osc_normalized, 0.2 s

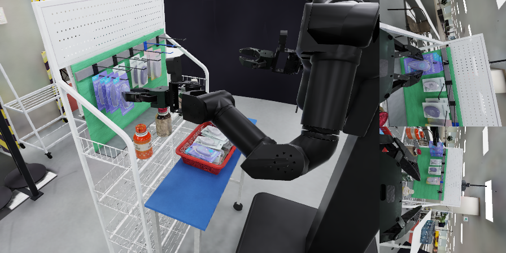R 340 -233 278, 99 15 7, 14 -99 9, 89. L 585 238 243, 99 2 -10, 0 -99 -17, 33. Camera 50 872 618, 36 -76 -54, -91 -42 0

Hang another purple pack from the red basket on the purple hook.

[0.000, 0.000, 0.000, 0.000, 0.000, 0.000, -1.00, 0.037, 0.002, -0.001, 0.000, 0.000, 0.000, 0.59]
